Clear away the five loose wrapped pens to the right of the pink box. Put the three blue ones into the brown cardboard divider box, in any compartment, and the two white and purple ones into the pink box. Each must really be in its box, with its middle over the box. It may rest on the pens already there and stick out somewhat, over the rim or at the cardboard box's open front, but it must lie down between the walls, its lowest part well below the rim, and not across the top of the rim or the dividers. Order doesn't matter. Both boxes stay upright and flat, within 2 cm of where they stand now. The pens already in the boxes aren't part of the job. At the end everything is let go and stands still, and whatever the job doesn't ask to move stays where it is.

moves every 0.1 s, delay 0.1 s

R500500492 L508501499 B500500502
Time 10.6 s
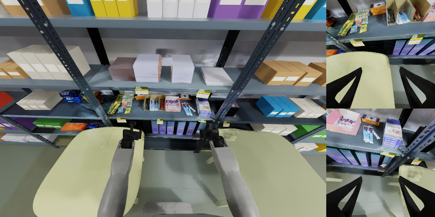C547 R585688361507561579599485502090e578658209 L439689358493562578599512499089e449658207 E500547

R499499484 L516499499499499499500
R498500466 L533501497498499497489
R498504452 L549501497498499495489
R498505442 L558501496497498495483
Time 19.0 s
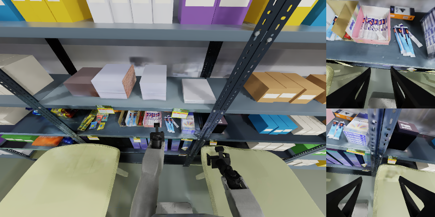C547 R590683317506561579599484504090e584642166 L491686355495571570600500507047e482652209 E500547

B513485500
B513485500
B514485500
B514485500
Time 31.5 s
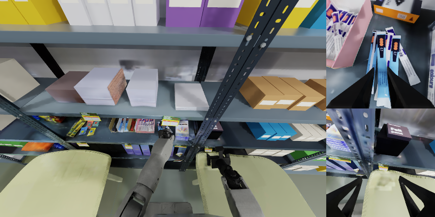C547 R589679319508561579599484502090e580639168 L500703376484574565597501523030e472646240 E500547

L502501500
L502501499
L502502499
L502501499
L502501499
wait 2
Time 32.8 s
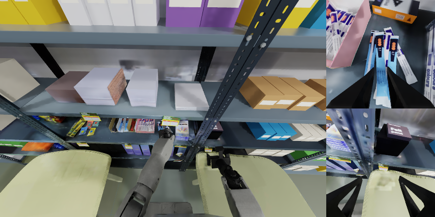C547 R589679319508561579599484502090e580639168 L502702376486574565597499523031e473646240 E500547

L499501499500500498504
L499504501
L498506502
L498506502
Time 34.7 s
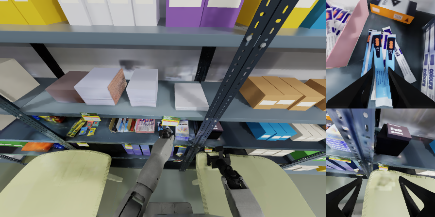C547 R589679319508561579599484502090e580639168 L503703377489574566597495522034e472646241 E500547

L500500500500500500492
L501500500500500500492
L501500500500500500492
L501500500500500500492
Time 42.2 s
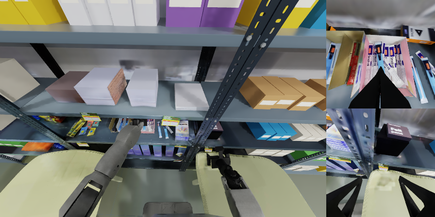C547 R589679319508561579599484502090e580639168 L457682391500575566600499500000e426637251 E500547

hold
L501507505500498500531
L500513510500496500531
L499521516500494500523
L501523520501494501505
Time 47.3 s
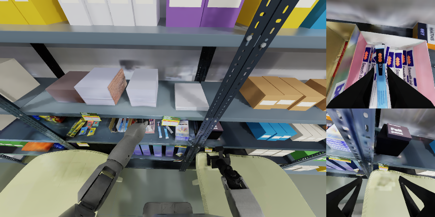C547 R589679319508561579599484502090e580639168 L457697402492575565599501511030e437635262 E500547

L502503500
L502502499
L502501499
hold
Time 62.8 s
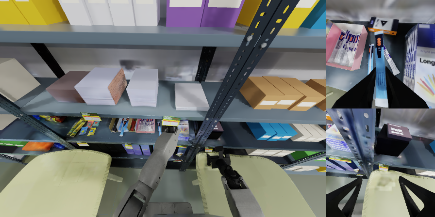C547 R589679319508561579599484502090e580639168 L509683377485574565599509512022e472645243 E500547

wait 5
L492499501
L485499502
L467498505
L453497507
L437496509
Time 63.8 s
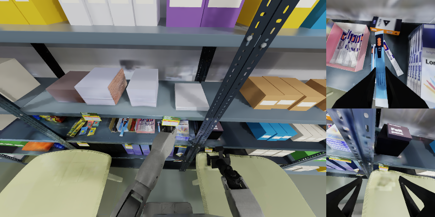C547 R589679319508561579599484502090e580639168 L502682378486575565599508512022e468645243 E500547

L430496510
L428496510
L428496510e454497501
L429497510501502500500
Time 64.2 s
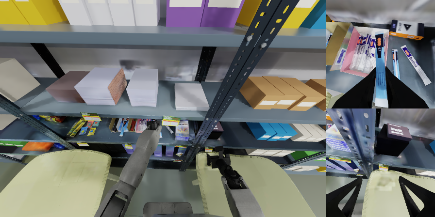C547 R589679319508561579599484502090e580639168 L476681382486575564599508513022e452645243 E500547

L430497510501503500500
L426498510501504500500
L425497512501505499500
L425497512501505499500e434475506
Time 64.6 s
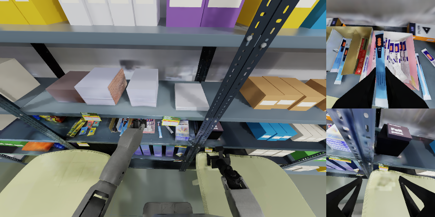C547 R589679319508561579599484502090e580639168 L452681386492575566600505507022e433641244 E500547

L422498511501505499500e435471507
L423496512501506499500e439468507
L420497512501506499500e444467508
L431505510501504500500e459473508
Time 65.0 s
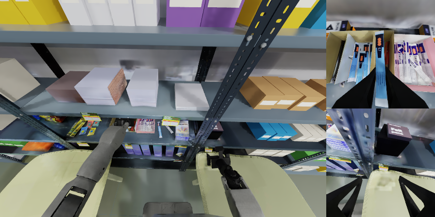C547 R589679319508561579599484502090e580639168 L428681389500575566600500499022e413633246 E500547

L446514508501502501500
L475523504
L498528500
L507529499
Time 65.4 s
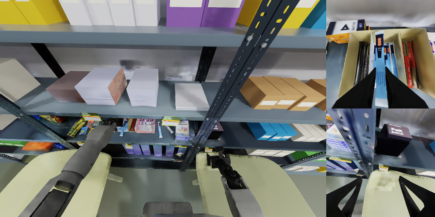C547 R589679319508561579599484502090e580639168 L409687392501574567600502497022e404626249 E500547

L504528500
L500521502
L500516502
L501507502500500500514
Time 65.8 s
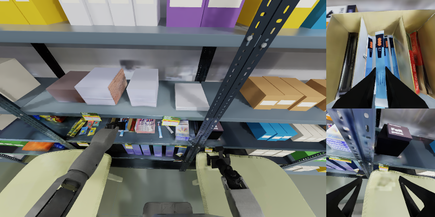C547 R589679319508561579599484502090e580639168 L411697391502575567600501497021e407628250 E500547

L502501502500501500509
L502499501500501500506
hold
hold
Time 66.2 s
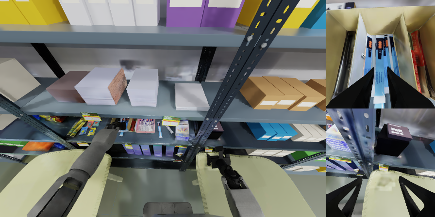C547 R589679319508561579599484502090e580639168 L411699392502575566600501496031e408628251 E500547

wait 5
L500493498
L500485495
L500471489
L495463484
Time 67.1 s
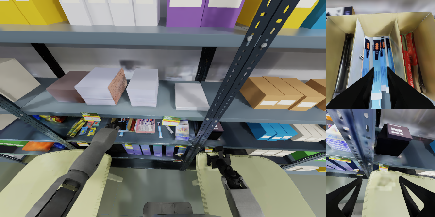C547 R589679319508561579599484502090e580639168 L413694391503575567600500495031e406628249 E500547

L507465480500499501500
L520471479500498501500
L548488478500498500500
L568503478499498500500
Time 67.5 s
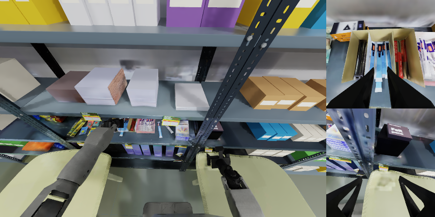C547 R589679319508561579599484502090e580639168 L414679385498574568600503499031e403629241 E500547

L579511478499497499506
L579509479499497499506e537522490
L574505480499497499500e535519492
L570503481500497500500
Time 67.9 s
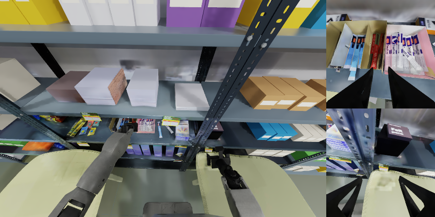C547 R589679319508561579599484502090e580639168 L444682377495575566600504503035e417638236 E500547

L564500484501495501500
L572504482500496500500
L575506480499497499500e550515493
L571505481499497500500e552513492
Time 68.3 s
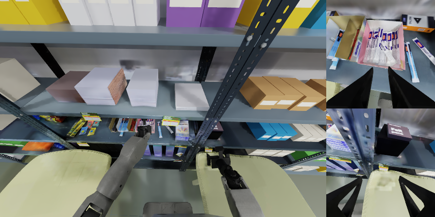C547 R589679319508561579599484502090e580639168 L468683370489574566599507509035e433644234 E500547

L556509491
L544517499500497500500
L525523506
L510523510e522501506
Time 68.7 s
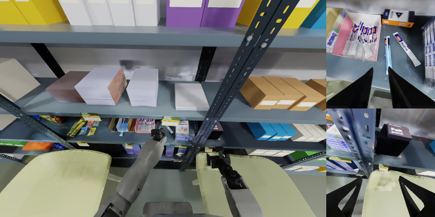C547 R589679319508561579599484502090e580639168 L491687367488574566599507511035e449647233 E500547

L501515511e516501504
L501512507
L506509503
L504506502
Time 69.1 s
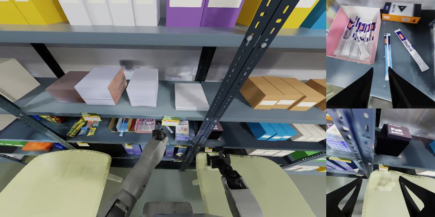C547 R589679319508561579599484502090e580639168 L491694370485574565599508513035e454647235 E500547

L501502503
L500502502e508501497
Le508501496
L502501499
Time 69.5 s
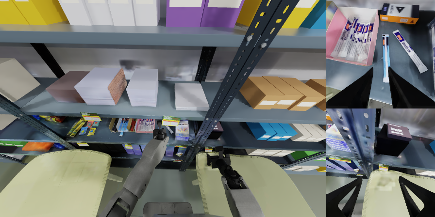C547 R589679319508561579599484502090e580639168 L491694372485573566599508513035e456647236 E500547

L501503497
L500503497
L499502499
hold
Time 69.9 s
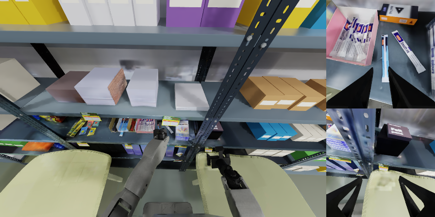C547 R589679319508561579599484502090e580639168 L492694371486574566599507513035e457647236 E500547

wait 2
L502505505
L504510510
L505514515
L507511519
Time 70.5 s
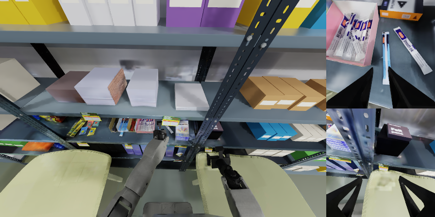C547 R589679319508561579599484502090e580639168 L492698372485575565599508513035e458647238 E500547

L507508517
L505506513
L503504508
L502504505
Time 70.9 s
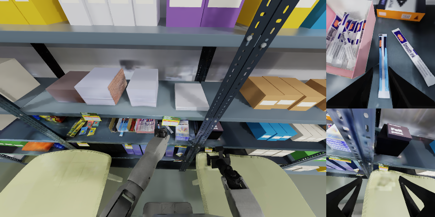C547 R589679319508561579599484502090e580639168 L493702378485575565599508513035e460646243 E500547

L503503503
L503503503e507500500
L503503503e507500500
L504504503
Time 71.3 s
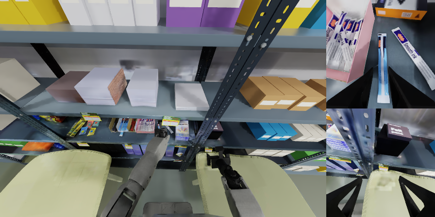C547 R589679319508561579599484502090e580639168 L493703379485574565599509513035e461645244 E500547

L502504503
L501504503
L501502503501501499495
L501501501500501499495
